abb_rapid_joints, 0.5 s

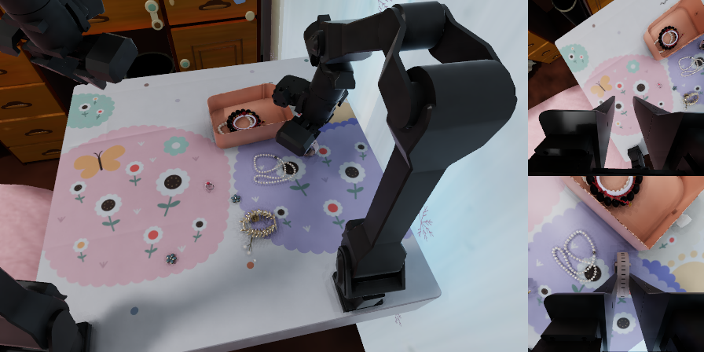R joints -3 96 59 -46 -9 -48, 312 -220 49, 14 15 -98, 71 -70 0, 13. L joints -16 99 106 -85 0 13, 333 133 233, 20 -6 -98, -49 -87 -5, 26. Camera -112 -52 563, 55 -11 -83, -19 -98 0
T_ROB_R: MoveAbsJ [-2.9,96.5,59.5,-45.6,-8.8,-47.9], vmax, fine, tool0;
T_ROB_R: g_MoveTo 13.1;
T_ROB_L: MoveAbsJ [-16.2,99.3,105.7,-84.6,0.1,13.1], vmax, fine, tool0;
T_ROB_L: g_MoveTo 26.0;

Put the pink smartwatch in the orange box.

T_ROB_R: MoveAbsJ [-2.3,93.9,66.1,-54.1,-8.4,-45.1], vmax, fine, tool0;
T_ROB_R: g_MoveTo 0.0;
T_ROB_L: g_MoveTo 27.6;
